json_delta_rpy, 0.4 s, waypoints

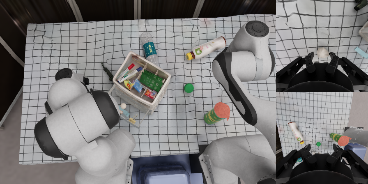R 321 -245 297, -5 -1 -100, -100 -3 5, 85. L 280 379 44, -13 -6 -99, -9 -99 7, 64. Camera -61 141 1352, 29 -2 -96, -6 -100 0

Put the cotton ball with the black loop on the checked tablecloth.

{"left": {"position": {"x": -0.6, "y": -1.1, "z": 91.4}, "rotation": {"roll": 0.5, "pitch": -0.2, "yaw": 0.2}}}
